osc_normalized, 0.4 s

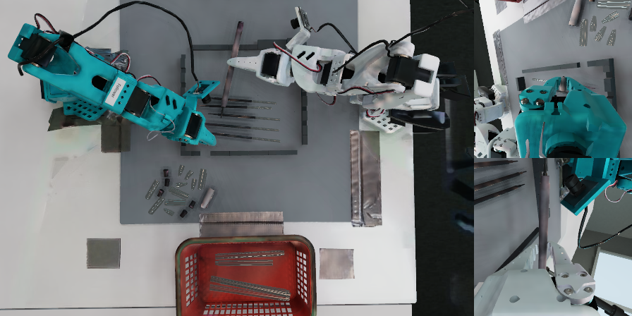R 42 7 65, 17 90 -39, 1 40 92, 9. L -85 32 57, -28 -61 -74, 8 75 -65, 5. Camera -117 -19 865, 1 2 -100, 5 -100 -2

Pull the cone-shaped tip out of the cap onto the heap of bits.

[0.034, -0.007, -0.003, -0.005, 0.001, 0.000, 1.00, -0.143, 0.176, -0.027, 0.379, 0.108, 0.088, 1.00]
